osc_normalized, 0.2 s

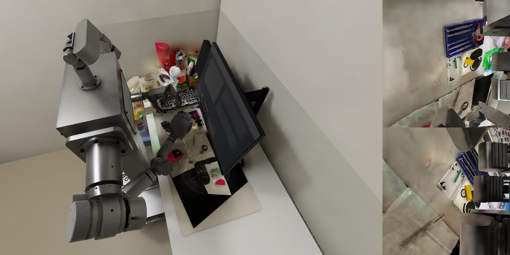R 298 84 99, 10 46 -88, -95 -21 -22, 5, tips -62 -83 121, -60 -95 119, -34 -105 112, -6 -90 64. L 265 181 134, 12 -65 -75, 98 18 0, 47, tips -58 82 129, -64 135 124, -42 160 128, -11 105 32. Camera 181 -537 973, 16 55 -82, 96 -28 0

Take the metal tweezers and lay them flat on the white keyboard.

[0.010, -0.006, 0.012, 0.007, 0.007, -0.007, 0.93, 0.000, 0.000, 0.000, 0.000, 0.000, 0.000, 0.000, 0.000, 0.000, 0.000, 0.000, 0.000, 0.018, -0.004, 0.005, -0.003, -0.005, 0.004, 0.24, 0.000, 0.000, 0.000, 0.000, 0.000, 0.000, 0.000, 0.000, 0.000, 0.000, 0.000, 0.000]
